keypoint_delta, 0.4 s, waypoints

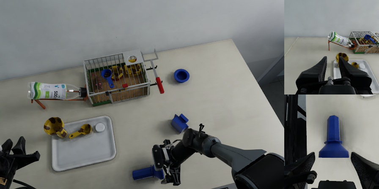R 76 820 115, -41 87 -27, -14 23 96, 92. L -380 606 159, -18 46 87, 98 1 20, 32. Camera 864, 0 88 47, 100 0 0

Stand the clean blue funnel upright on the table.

R496507500499499499501501498 L500500500500500500500500500
